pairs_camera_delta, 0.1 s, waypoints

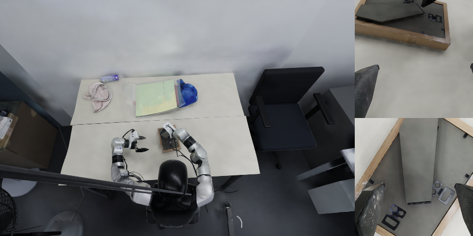R -46 119 1219, -34 16 93, 70 -62 36, 61. L -193 157 1182, 87 8 49, 31 68 -66, 81. Camera 1192, 0 -49 -87

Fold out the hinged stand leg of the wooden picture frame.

R: position x=-6 y=-1 z=+4 rotation rx=+0.1 ry=+0.2 rz=-1.0 grip=+1 | L: position x=-13 y=+3 z=-6 rotation rx=-0.1 ry=+1.0 rz=-1.7
